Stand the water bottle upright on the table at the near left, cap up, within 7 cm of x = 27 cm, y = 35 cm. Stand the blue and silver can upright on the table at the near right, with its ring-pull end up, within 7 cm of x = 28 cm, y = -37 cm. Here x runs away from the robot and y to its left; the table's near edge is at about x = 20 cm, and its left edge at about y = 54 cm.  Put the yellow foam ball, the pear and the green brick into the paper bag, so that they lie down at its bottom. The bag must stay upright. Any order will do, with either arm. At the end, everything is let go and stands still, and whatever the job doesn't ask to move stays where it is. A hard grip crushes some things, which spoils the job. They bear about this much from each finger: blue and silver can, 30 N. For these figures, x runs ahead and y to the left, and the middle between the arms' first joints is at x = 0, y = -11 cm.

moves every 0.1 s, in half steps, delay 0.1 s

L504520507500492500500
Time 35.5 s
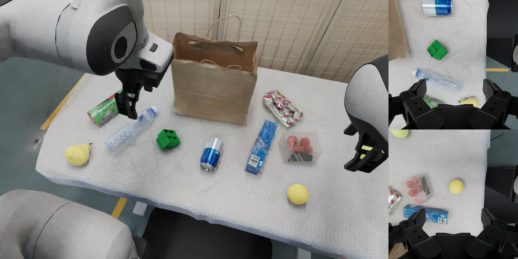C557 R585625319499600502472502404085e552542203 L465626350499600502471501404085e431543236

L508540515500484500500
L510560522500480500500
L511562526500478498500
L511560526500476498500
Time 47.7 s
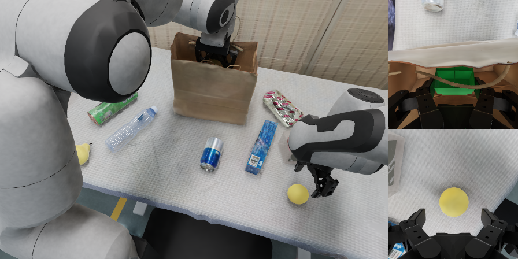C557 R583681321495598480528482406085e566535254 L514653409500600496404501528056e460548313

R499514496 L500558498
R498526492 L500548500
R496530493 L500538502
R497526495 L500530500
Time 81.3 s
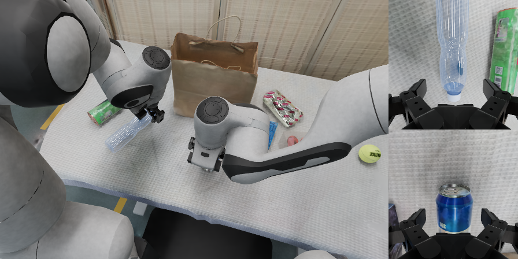C557 R513691347505599516405500530085e596564291 L453681386474594521428466560085e445539299

R500518506e510524516
R499522504e513530519
R499520504
R501516506
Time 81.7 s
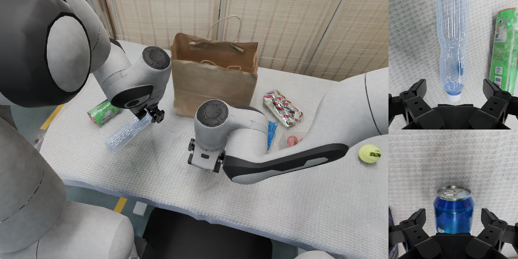C557 R513694348505599516405500530085e597567294 L453681386474594521428466560085e445539299

R497516505
R495516503
R499512504e513524511
R499506504e514520507
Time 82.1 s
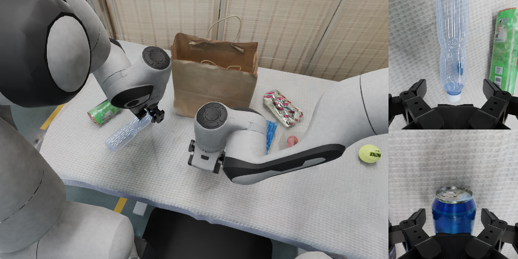C557 R513697348505598517405500530085e597569295 L453681386474594521428466560085e445539299

R500504502
hold
hold
hold
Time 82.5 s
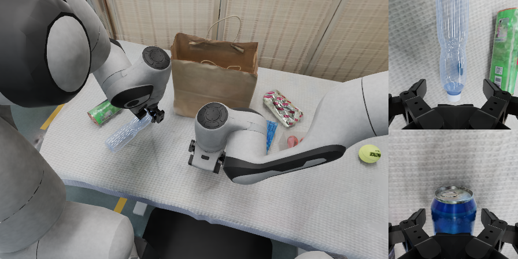C557 R513698349505599516405500530085e599572296 L453681386474594521428466560085e445539299

hold
R500500500500500500474
R500500500500500500474
R500500500500500500478
R500500500500500500487
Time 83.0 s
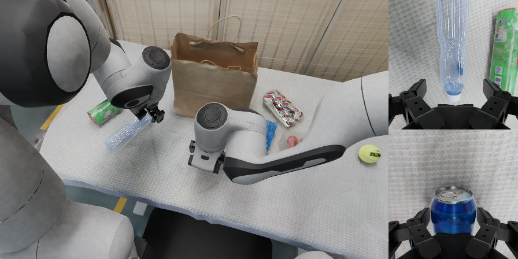C557 R513698349505598517405500530068e599572296 L453681386474594521428466560085e445539299

R500498500500500500495e511512501
Re513514503
R500478500
R502458500
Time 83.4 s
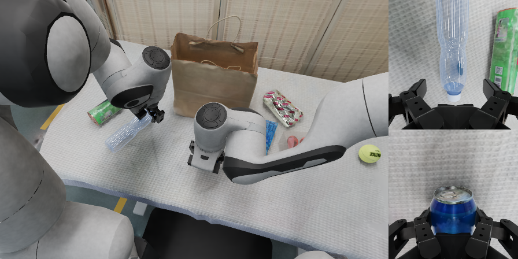C557 R513697349505598517405500530059e600572295 L453681386474594521428466560085e445539299

R501426498
R503412495
R503444497
R503484497
